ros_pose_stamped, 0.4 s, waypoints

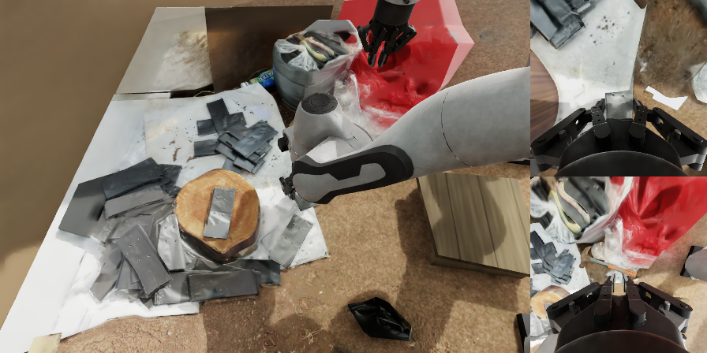R 430 -258 283, 0 0 -100, -99 -17 0, 16. L 563 -22 16, 0 0 -100, -85 -53 0, 53. Camera 589 463 806, 9 -54 -83, -99 -16 0
right_pose: {position: {x: 0.4300, y: -0.2576, z: 0.2829}, orientation: {x: -0.764, y: 0.646, z: -0.001, w: 0.000}}
right_gripper: {position: 0.0160}
left_pose: {position: {x: 0.5634, y: -0.0217, z: 0.0155}, orientation: {x: -0.874, y: 0.486, z: -0.002, w: 0.001}}
left_gripper: {position: 0.0533}

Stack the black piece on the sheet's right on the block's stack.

right_pose: {position: {x: 0.4298, y: -0.2576, z: 0.2826}, orientation: {x: -0.763, y: 0.646, z: 0.000, w: 0.000}}
right_gripper: {position: 0.0162}
left_pose: {position: {x: 0.5847, y: -0.0032, z: 0.0490}, orientation: {x: -0.865, y: 0.502, z: -0.001, w: -0.001}}
left_gripper: {position: 0.0402}
